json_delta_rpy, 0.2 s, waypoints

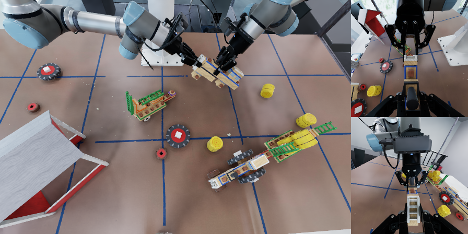R 333 154 238, 18 83 -53, 96 -5 26, 32. L 347 237 204, 22 -48 -85, -96 5 -28, 32. Camera 803 5 700, -42 7 -90, 6 100 5

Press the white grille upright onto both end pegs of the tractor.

{"right": {"position": {"x": 0.4, "y": 2.0, "z": -0.9}, "rotation": {"roll": 0.0, "pitch": 0.0, "yaw": 0.1}, "grip": 0.25}, "left": {"rotation": {"roll": 0.1, "pitch": 0.0, "yaw": 0.0}, "grip": 0.26}}
